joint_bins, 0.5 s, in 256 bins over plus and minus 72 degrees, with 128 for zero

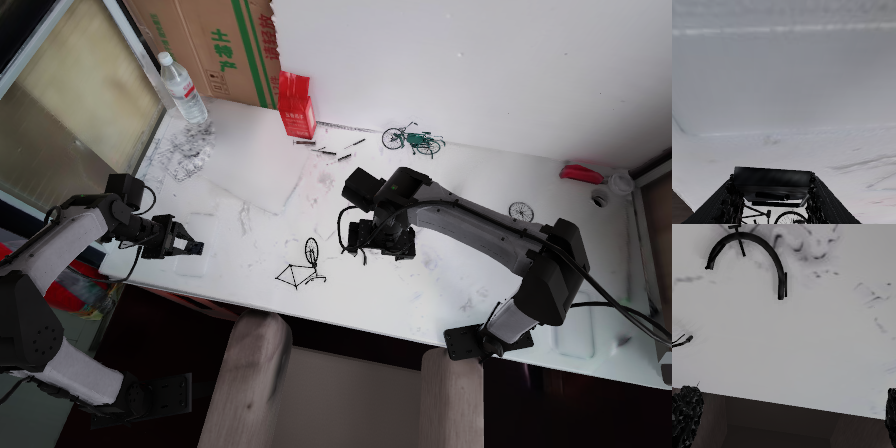R joints 43 101 83 -73 -9 56, 215 -164 119, -12 10 -99, -25 -97 -7, 94. L joints -7 108 74 -55 26 -82, 327 279 58, -5 -44 -90, 96 -26 8, 33. Camera -2 -37 854, 38 -6 -92, -16 -99 0

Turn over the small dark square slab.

128 128 128 128 128 128 254 117 116 117 142 105 139 75
